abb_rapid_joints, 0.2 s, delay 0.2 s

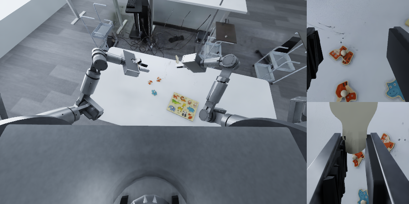R joints 123 -92 -70 -104 24 105 13, 575 -183 217, 45 65 -62, 11 -73 -68, 11. L joints 51 90 -61 -95 -37 82 16, 550 39 216, 22 -79 -57, -96 -27 1, 40. Torso joints 44. Base. Head 0 68. Camera 63 0 765, 39 -2 -92, 1 -100 2
T_ROB_R: MoveAbsJ [123.4,-92.0,-69.6,-104.1,23.5,104.5,12.5], vmax, fine, tool0;
T_ROB_R: g_MoveTo 11.2;
T_ROB_L: MoveAbsJ [50.7,89.6,-60.7,-95.5,-36.6,81.6,15.8], vmax, fine, tool0;
T_ROB_L: g_MoveTo 40.2;
Set_torso [43.6];
Set_base [0.0,0.0,0.0];
Set_head [0.0,67.9];

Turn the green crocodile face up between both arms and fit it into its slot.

T_ROB_R: MoveAbsJ [109.4,-110.1,-63.2,-108.2,31.8,81.4,33.5], vmax, fine, tool0;
T_ROB_R: g_MoveTo 0.0;
T_ROB_L: MoveAbsJ [40.7,85.3,-73.7,-65.2,-82.5,80.3,73.6], vmax, fine, tool0;
T_ROB_L: g_MoveTo 28.0;
Set_base [0.0,0.2,0.1];
Set_head [0.0,67.8];
